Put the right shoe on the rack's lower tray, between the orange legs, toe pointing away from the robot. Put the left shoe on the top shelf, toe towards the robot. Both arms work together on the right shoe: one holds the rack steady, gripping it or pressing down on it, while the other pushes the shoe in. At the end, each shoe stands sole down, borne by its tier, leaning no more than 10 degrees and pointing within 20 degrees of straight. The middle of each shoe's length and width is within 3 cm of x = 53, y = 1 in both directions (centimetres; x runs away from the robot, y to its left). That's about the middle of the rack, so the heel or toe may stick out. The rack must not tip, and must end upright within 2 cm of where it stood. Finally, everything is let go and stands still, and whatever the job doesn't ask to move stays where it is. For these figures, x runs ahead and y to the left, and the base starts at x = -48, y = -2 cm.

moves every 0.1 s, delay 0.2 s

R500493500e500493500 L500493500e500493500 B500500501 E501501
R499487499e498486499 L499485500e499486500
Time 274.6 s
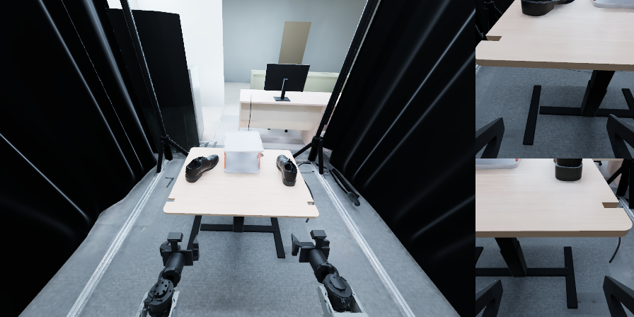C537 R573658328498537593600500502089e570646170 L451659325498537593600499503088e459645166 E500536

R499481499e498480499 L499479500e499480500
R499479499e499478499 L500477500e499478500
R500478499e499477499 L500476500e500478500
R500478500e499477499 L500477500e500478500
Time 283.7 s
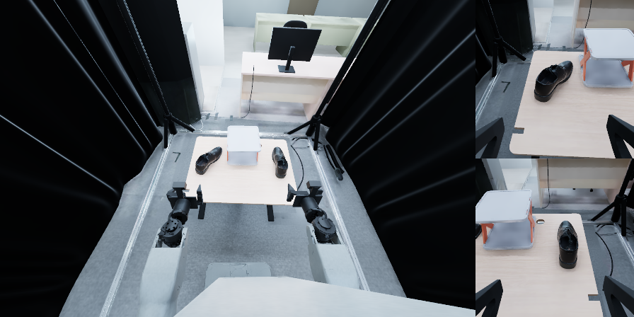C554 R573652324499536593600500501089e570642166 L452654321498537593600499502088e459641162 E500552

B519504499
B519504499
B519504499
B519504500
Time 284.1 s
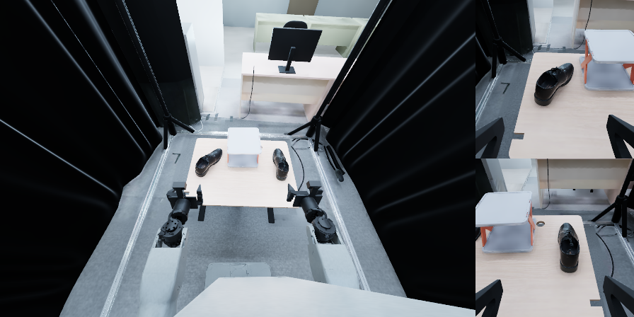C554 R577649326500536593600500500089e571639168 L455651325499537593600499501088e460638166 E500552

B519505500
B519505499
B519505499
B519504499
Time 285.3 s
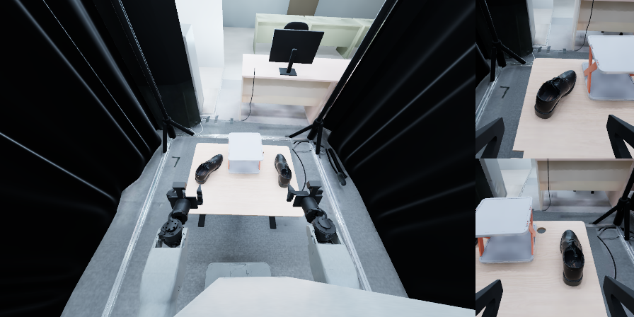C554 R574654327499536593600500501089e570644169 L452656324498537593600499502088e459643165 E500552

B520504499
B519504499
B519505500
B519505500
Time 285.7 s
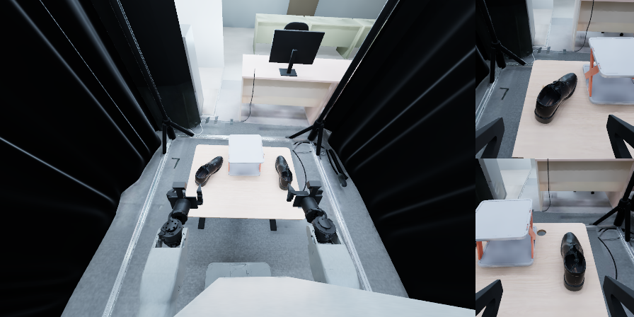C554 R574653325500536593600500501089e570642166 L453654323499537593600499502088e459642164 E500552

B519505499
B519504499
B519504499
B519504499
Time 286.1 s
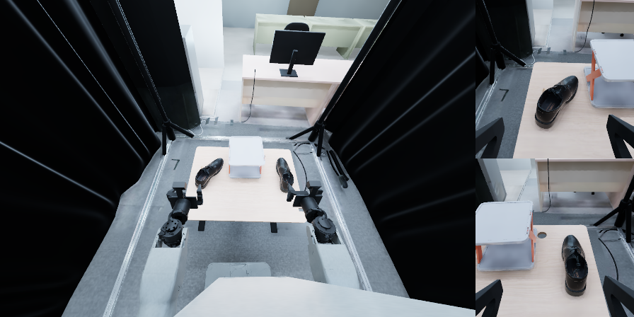C554 R569654328499536593600500501089e565644169 L448656325498537593600499502088e454643166 E500552

B519504500
B519505500
B519505499
B519505499
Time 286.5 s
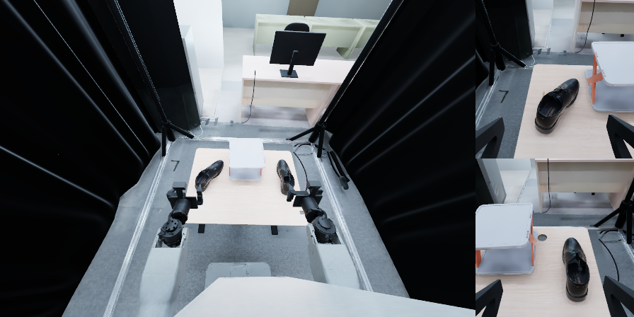C555 R575655327500536593600500500089e569644169 L453656326499537593600499501088e458644167 E500552

B519504499
B519504499
B519504499
B519504500
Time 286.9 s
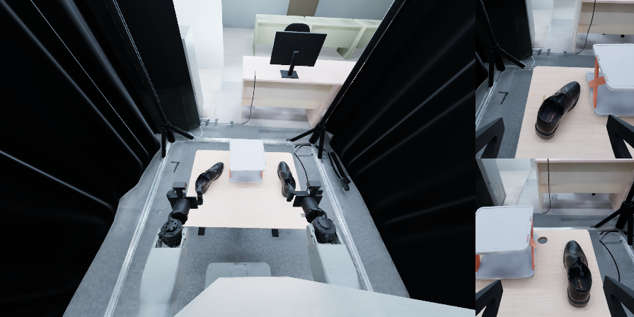C555 R573656327500536593600500501089e569646168 L452658325499537593600499502088e458645166 E500552

B519505500
B519505499
B519505499
B519504499
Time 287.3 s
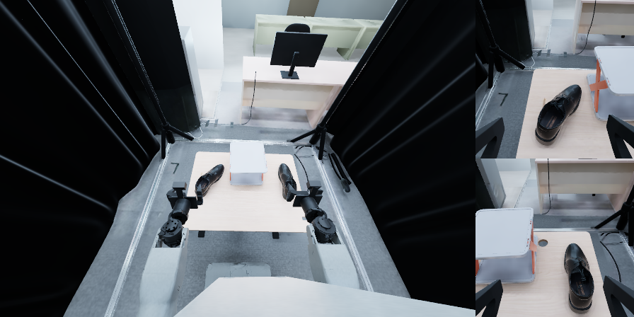C554 R573653323499536593600500501089e569643165 L452655321499537593600499502088e458642162 E500552

B519504499
B519504499
B519504500
B519505500
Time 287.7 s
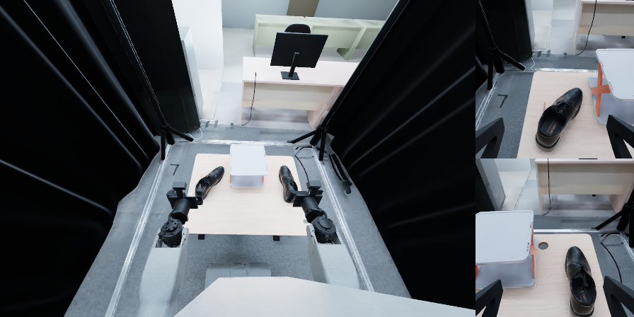C555 R571657324500536593600500501089e566646166 L449659322499537593600499502088e455646163 E500552

B519505499
B519505499
B519504499
B519504499
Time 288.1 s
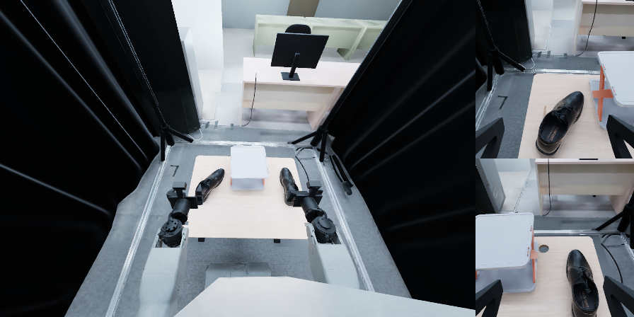C554 R575655329499536593600500501089e571644170 L454656326499537593600499502088e460644167 E500552

B519504500
B519504500
B519505499
B519505499
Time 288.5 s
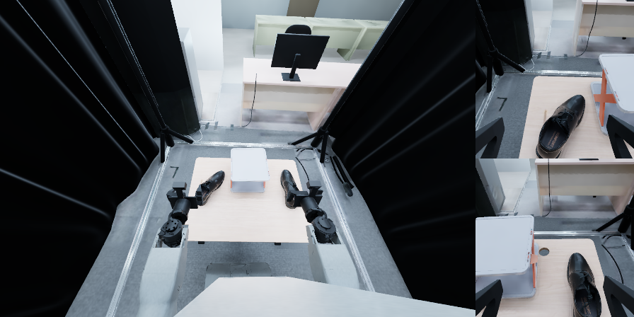C554 R571656331498536593600500502089e568646172 L449658327498537593600499503088e457645168 E500552

B519505499
B519504499
B519504500
B519504500
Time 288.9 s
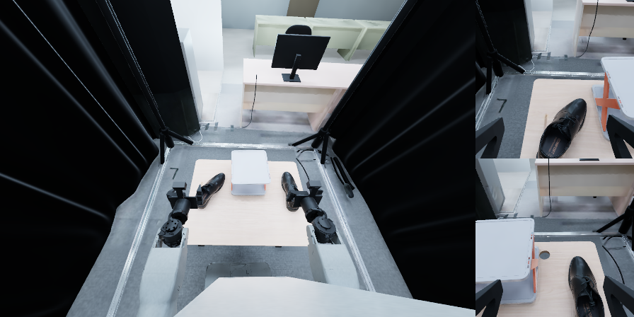C554 R570656328499536593600500501089e567645169 L449657325498537593600499502088e456645166 E500552

B519504499
B519505499
B519505499
B519505499
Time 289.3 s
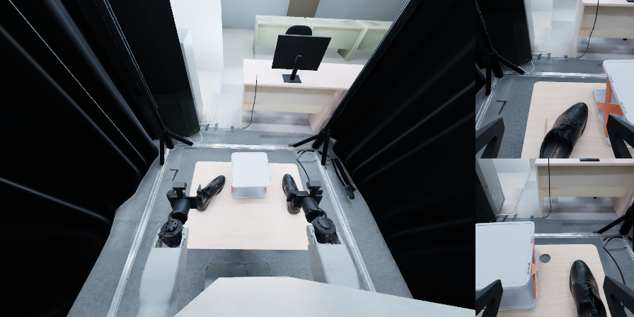C554 R575655327500536593600500500089e571645168 L454657325499537593600499502088e460644165 E500552

B519504499
B519504499
B519504500
B519504499
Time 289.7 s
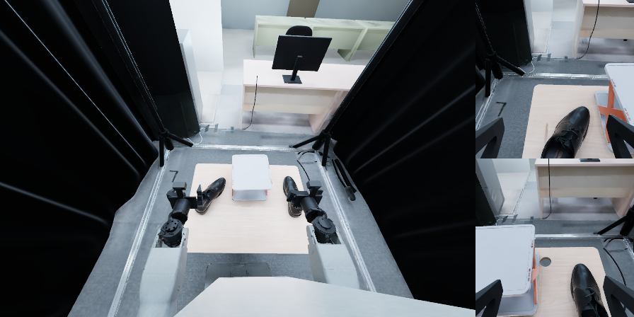C554 R572654328500537593600500499089e566644170 L451656328500537593600499501088e455643168 E500552

B519505499
B520505500
B520505500
B519504499
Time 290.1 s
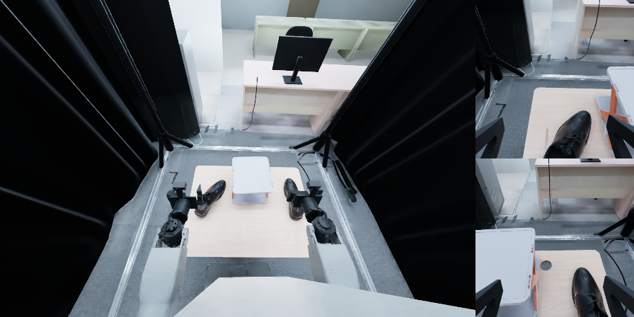C554 R573654327499536593600500501089e569644169 L452656325499537593600499502088e458643166 E500552

B519504499
B519504499
B519504499
B519505499
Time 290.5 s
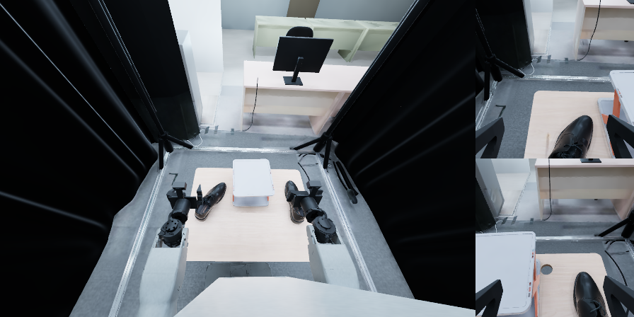C555 R576657324501536593600500499089e569646165 L454658323500537593600499500088e458646164 E500552

B519505500
B519505499
B519504499
B519504499
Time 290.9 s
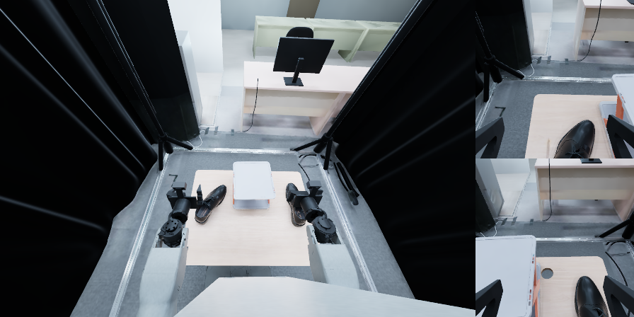C555 R573657327499537593600500501089e569647169 L452659325499537593600499502088e458646166 E500552

B519504499
B519504500
B519505499
B514504499
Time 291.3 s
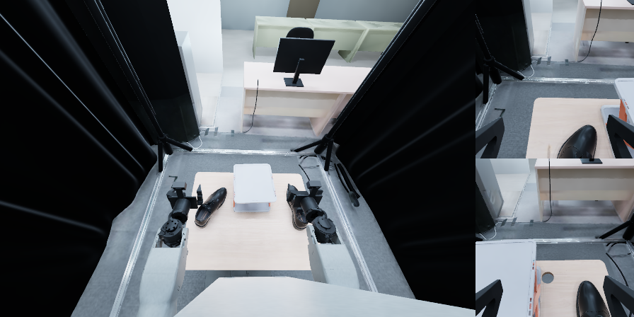C554 R573654328499536593600500501089e570644169 L452656325498537593600499502088e459643166 E500552

B509503500
B505502500
hold
hold
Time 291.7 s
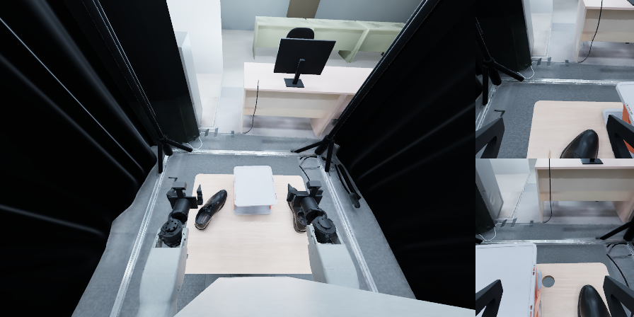C554 R571652328499536593600500501089e568642169 L450654325498537593600499502088e457641166 E500552

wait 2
R499499500e501499500
R499500500e503499500
R499502501e506499500
R498503501500499501500e510499501
R496504502499498502500e515499501
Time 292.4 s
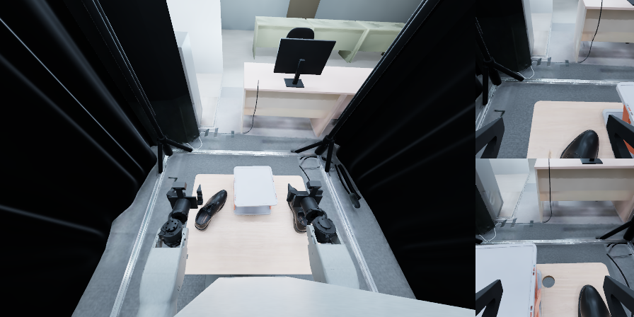C554 R572653327500537593600500500089e569642169 L450654325498537593600499502088e457641166 E500552

R497505502e518499502
R496507502499499501500e521498502
R496509502499498502500e523498503
R497510502499498502500e525498504
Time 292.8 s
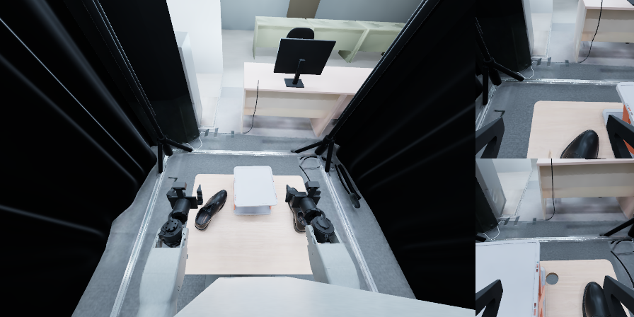C554 R570656328497538592600504502089e575642169 L450654325498537593600499502088e457641166 E500552

R498511502498499501500e528497504
R498513501497498501500e530496505
R499515500497498502500e532495506
R502517499497499501500e533494506
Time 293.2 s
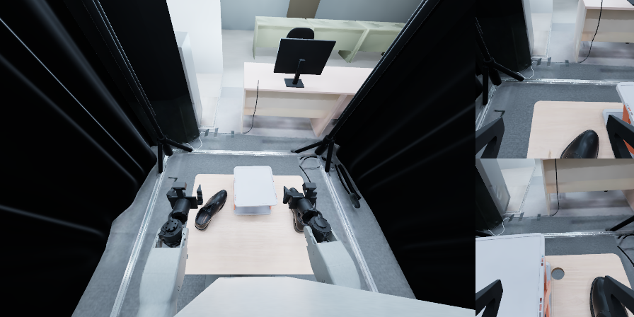C554 R568661328494541591600507504089e583641170 L450654325498537593600499502088e457641166 E500552

R502519498496499501500e534493507
R505520497495500501500e535492508
R508521496495500500500e536490508
R510523494494500500500e536489509
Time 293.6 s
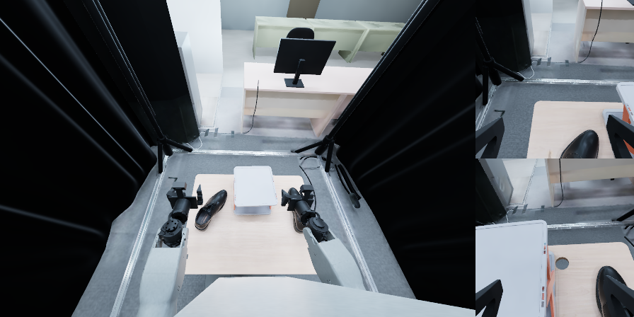C554 R568669327491546588599511504089e596639173 L450654325498537593600499502088e457641166 E500552

R512525493493501500500e536488509
R514525492493501499500e536487510
R517524491493501498500e535485511
R521524490492502498500e535484511
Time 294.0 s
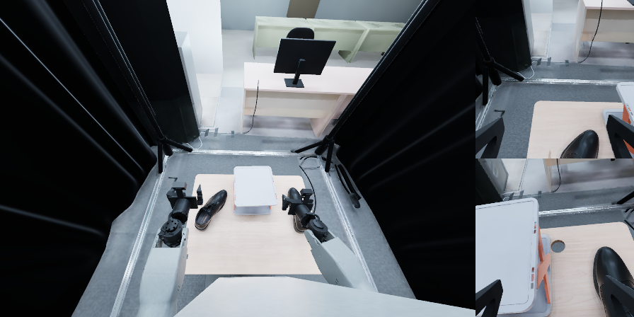C554 R572681323492555583599513501089e611634177 L450654325498537593600499502088e457641166 E500552

R523524489492503498500e533484511
R524523488492503497500e532483511
R526522487492503497500e530482511
R528521487492503497500e529482511
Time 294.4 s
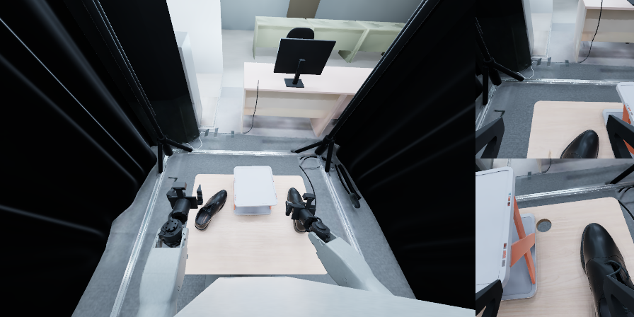C554 R580692318497565576599511495089e623629181 L450654325498537593600499502088e457641166 E500552

R530519488493504496500e527482511
R530517488493504495500e525482511
R529515487493503496500e523482511
R529513488494503496500e521483510
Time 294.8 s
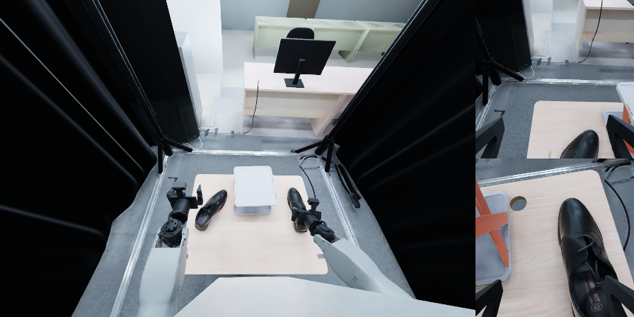C554 R591701313504573568599506488089e633622185 L450654325498537593600499502088e457641166 E500552

R529511489494504495500e519484509
R526509489495504496500e516485509
R522506492496503497500e514486507
R520505493496502497500e512488506
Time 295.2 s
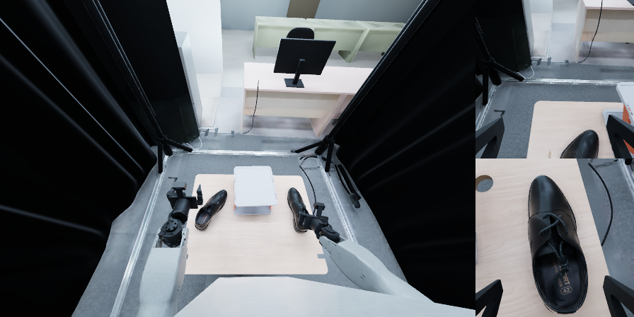C554 R601707307511579561598500483089e641617188 L450654325498537593600499502088e457641166 E500552

R516504494497502497500e509490505
R512501496498501498500e507492504
R507500498e504495502
R503499499e502497501
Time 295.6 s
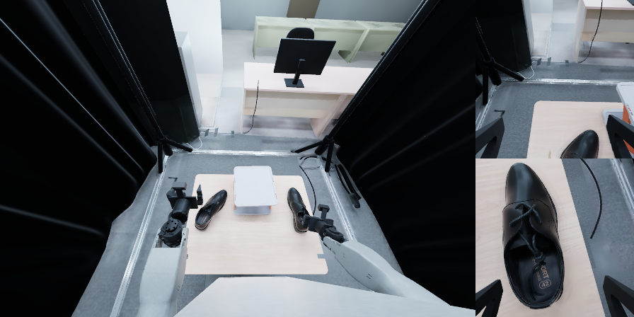C554 R608709305515581557598496480089e644614190 L450654325498537593600499502088e457641166 E500552

hold
hold
R500498500
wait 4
R502505503500501500460 L510506497498502493495
R504511506500501500460 L519513494497503485495
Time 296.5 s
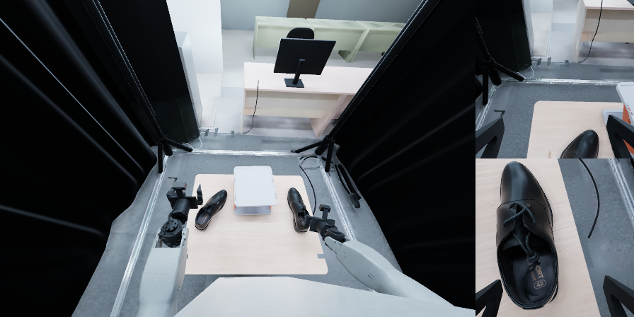C554 R609709305516581557598495480089e645613190 L450654325498537593600499502088e457641166 E500552

R505514509500500500460 L523517493496504482492
R502513510500500500480 L523520492495504482494e507497496
R502513510 L521521492495504483491e501497497
R502513510 L520520492495504483494
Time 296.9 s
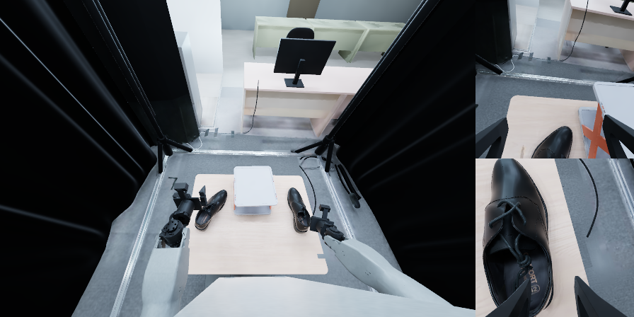C554 R611714307517581556598494479033e643615192 L459658323512539591597475497079e461641165 E500552

R502514508 L521520492495504483492
R502514508 L521519492495504483495
R501515506 L522519492495504483492e498498499
R500515506 L521519493495504483495e493499500
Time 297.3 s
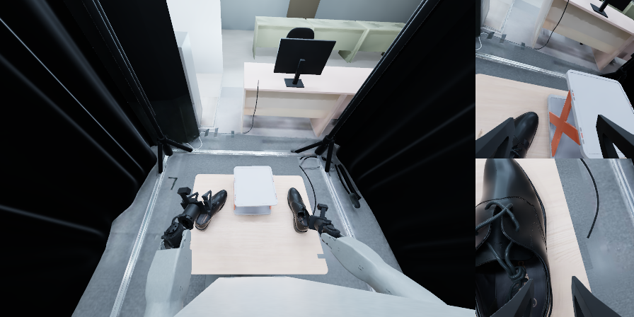C554 R613720309517581556598494479033e641619194 L466664321526539588589455493069e462641165 E500552

R499515506 L519521492495504484493
R499515506 L519521493495504483495
R499508505 L520520494495504482493
R499501503 L520521494496504482500e494501505
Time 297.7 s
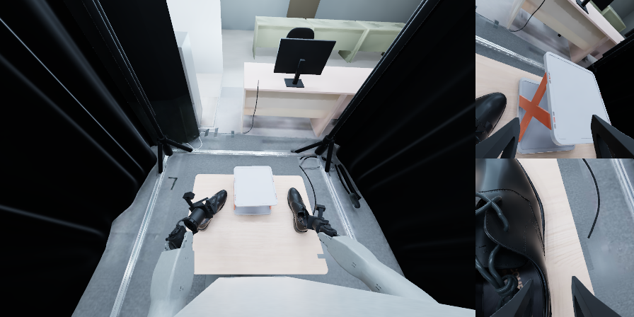C554 R613728311517581556598494479033e638622196 L476673318543535583572432492058e462641165 E500552

R499499501500500500466 L518520496496504483495e489502507
R498498501500500500466 L517522496496505484500
R499498500500500499482 L515523497496504484500
R501498500500500499493 L516523497496504483500
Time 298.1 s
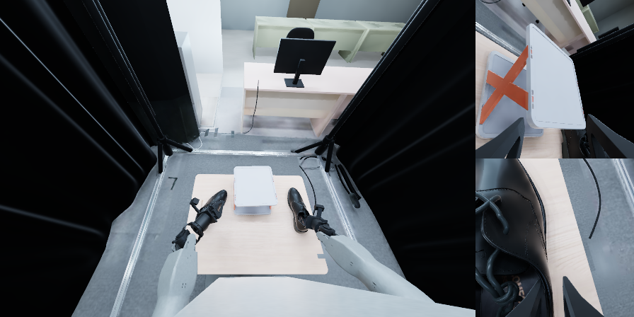C554 R613728312516581556598495479013e636623197 L484681315555528579554416492052e462641166 E500552

R501499500500500500494 L515524497495504483500e492504514
R500499500500500500494 L515524497495504483500e488505516
L512523497496504485500
L506521499497503488500
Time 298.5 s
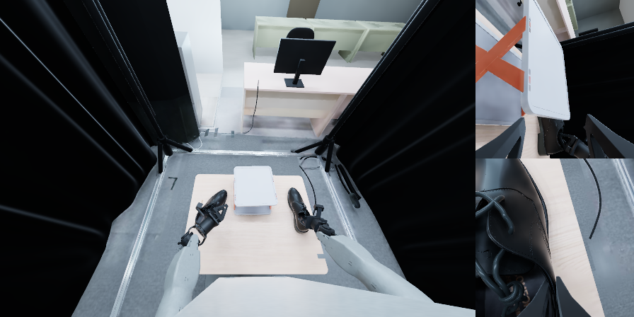C554 R613728312517581556598495479006e636624197 L492691313566515573527404495052e461644172 E500552

L507516500497502489500
L504508501499502494500
L504506501499501495500e489501508
L504506500499501495500e487501507
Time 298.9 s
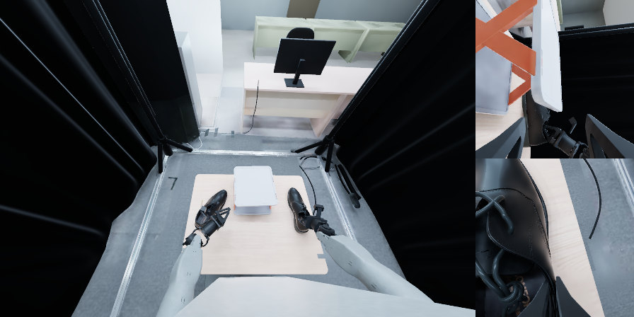C554 R613728312517581556598495479006e636624197 L494699312570508571513401498052e458645176 E500552

L501507500499502496500
L500507501499501497500
L502505501499501496500
L503505500499501495500
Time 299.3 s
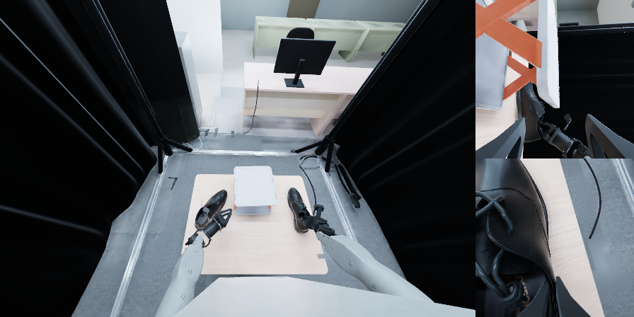C554 R613728312517581556598495479006e636624197 L496701311572505569507400499052e456646178 E500552

L504505500499501495500
L503504501499501497500e492500506
Le492499504
L498499501
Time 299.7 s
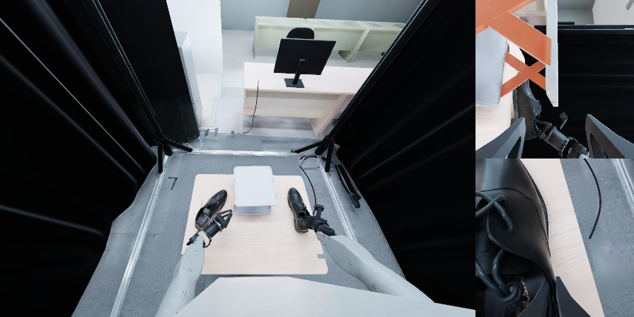C554 R613728312517581556598495479006e636624197 L498703311573500568500400501052e455647181 E500552

L495499502
L498500501
hold
hold
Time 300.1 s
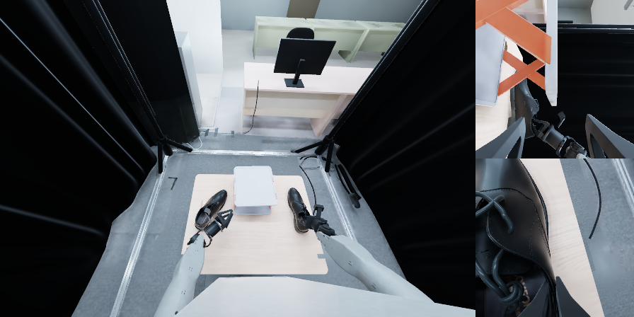C554 R613728312517581556598495479006e636623197 L498703311573500568500400501052e454647182 E500552

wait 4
R500488500500499500495 L507499507
R500478500500498500495 L515500515
R495475488501495501495 L518499519
R496474479503493500495 L520497519
R497480480502494499495 L514498513
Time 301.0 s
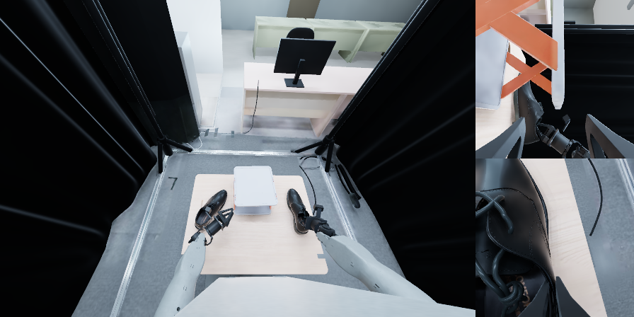C554 R611724309514582555598495482006e639620195 L501704315573501568501400501052e455648185 E500552

R494489474501494500495 L509499508
R492492472502493500495 L507499506
R488491469503492501495 L508500506e498500507
R489494466501492500495 L509499506e497500507
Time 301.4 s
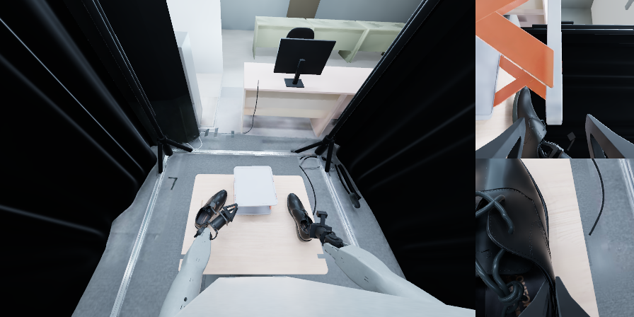C554 R610721299511582556599494489006e645613190 L504704319573500568500400501052e458649189 E500552

R490495465501492500495 L507498506
R488496466501492500495 L502500506
R483495470502492501495 L501500505500499500460
R480495473502491501495 L502498502500499500460
